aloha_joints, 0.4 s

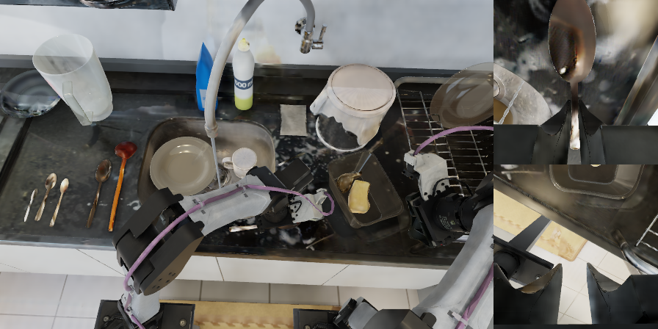R joints -40 74 81 -89 -23 -69, 179 -335 217, 35 22 -91, 50 -87 -2, 25. L joints -49 110 75 -44 7 32, 239 -45 30, 4 -22 -97, -99 -15 -1, 7. Camera -32 0 849, 48 1 -88, 4 -100 1
[-0.854, 1.924, 1.317, -0.770, 0.114, 0.557, 0.08, -0.706, 1.296, 1.409, -1.552, -0.403, -1.199, 0.28]

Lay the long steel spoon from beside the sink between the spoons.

[-0.850, 1.821, 1.290, -0.756, 0.108, 0.552, 0.00, -0.706, 1.296, 1.409, -1.552, -0.403, -1.199, 0.29]
